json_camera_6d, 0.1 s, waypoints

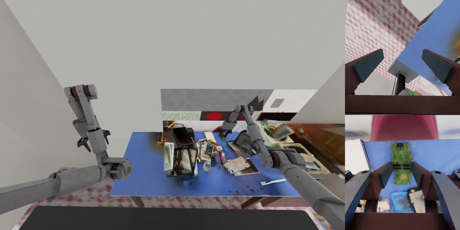R 442 179 964, -1 71 70, 100 2 -1, 41. L -398 175 598, -3 82 57, 80 -33 51, 78. Base. Camera 760, 1 -78 -63
{"right": {"position": [0.442, 0.179, 0.964], "rotation": [0.027, -0.704, 0.710, 1.000, 0.023, -0.015], "gripper": 0.041}, "left": {"position": [-0.398, 0.175, 0.598], "rotation": [-0.604, -0.474, 0.641, 0.796, -0.327, 0.509], "gripper": 0.078}, "base": [0.000, 0.000, 0.000]}

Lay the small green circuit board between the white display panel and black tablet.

{"right": {"position": [0.442, 0.179, 0.965], "rotation": [0.020, -0.701, 0.713, 1.000, 0.019, -0.010], "gripper": 0.055}, "left": {"position": [-0.398, 0.175, 0.598], "rotation": [-0.604, -0.473, 0.641, 0.796, -0.327, 0.509], "gripper": 0.078}, "base": [0.000, 0.000, 0.000]}
